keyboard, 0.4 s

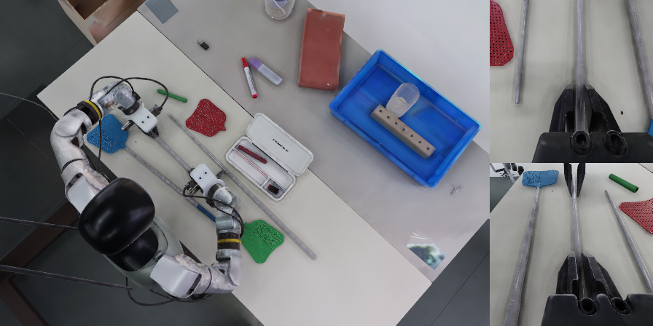R -141 1422 332, -62 50 60, 70 1 71, 7. L -254 1419 442, 44 79 -42, -69 0 -72, 9. Camera 1431, 1 97 25, 100 -1 0

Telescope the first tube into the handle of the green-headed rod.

R> r7 i1 j1 x7 L> d6 r10 s6 e1 j1 x5
